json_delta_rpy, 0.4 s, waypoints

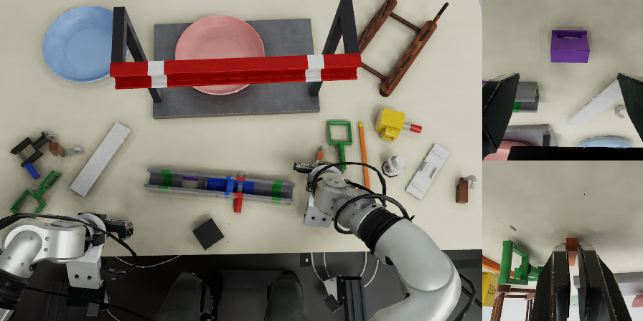R 364 -174 14, 49 -6 -87, 11 99 0, 8. L 229 220 78, 25 -3 -97, 6 100 -1, 77. Camera 136 -21 830, 28 1 -96, 2 -100 0

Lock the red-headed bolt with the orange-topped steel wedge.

{"right": {"position": {"x": 0.1, "y": -0.2, "z": -0.2}, "grip": 0.00}, "left": {"position": {"x": 11.5, "y": 3.2, "z": -47.7}, "rotation": {"roll": 0.5, "pitch": -0.3, "yaw": 0.1}, "grip": 0.86}}
